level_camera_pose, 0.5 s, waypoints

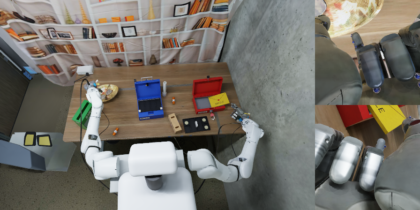R 577 1243 660, -58 15 80, -33 -94 -5, 37, tips -57 -137 236, -55 -182 235, -27 -142 136, -6 -143 132, 16 -145 129. L -497 1208 789, 5 99 11, -79 -2 61, 40, tips -51 144 228, -50 194 228, -21 153 127, 0 156 123, 20 157 118. Camera 1345, -1 88 47, 100 1 0
R644811415442515580467406495037t500500500i500500500m500500500r500500500l500500500 L376802447505599511421498561040t500500500i500500500m500500500r500500500l500500500

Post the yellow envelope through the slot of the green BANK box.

R644818425442514580467406493034t501499500 L376802447506599511421498562042t500501500i500499500
